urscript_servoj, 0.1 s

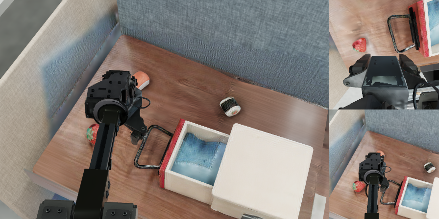R joints 25 8 12 1 66 35, 294 145 134, 3 4 -100, -18 -98 -5, 56. Camera 3 -93 837, 44 23 -87, 47 -88 0
servoj([0.4411, 0.1359, 0.2178, 0.0231, 1.1451, 0.6157])
rq_move(0)

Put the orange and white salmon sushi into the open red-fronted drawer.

servoj([0.4377, 0.2821, 0.0471, 0.0117, 1.1802, 0.6524])
